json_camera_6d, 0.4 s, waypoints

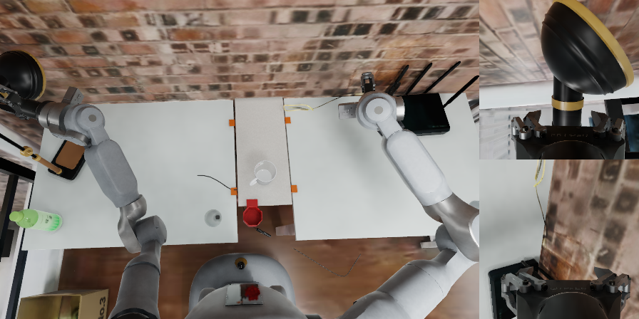R 423 -225 981, 29 -38 88, -20 -92 -34, 101. L -691 -174 803, -96 -27 8, -4 40 92, 84. Camera 1148, 0 -31 -95
{"right": {"position": [0.423, -0.225, 0.981], "rotation": [-0.937, 0.077, 0.341, -0.198, -0.921, -0.336], "gripper": 0.101}, "left": {"position": [-0.691, -0.174, 0.803], "rotation": [0.277, -0.877, 0.394, -0.040, 0.399, 0.916], "gripper": 0.084}}

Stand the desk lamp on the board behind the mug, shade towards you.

{"right": {"position": [0.423, -0.225, 0.981], "rotation": [-0.937, 0.077, 0.341, -0.198, -0.921, -0.335], "gripper": 0.101}, "left": {"position": [-0.696, -0.174, 0.804], "rotation": [0.278, -0.877, 0.392, -0.033, 0.399, 0.916], "gripper": 0.032}}
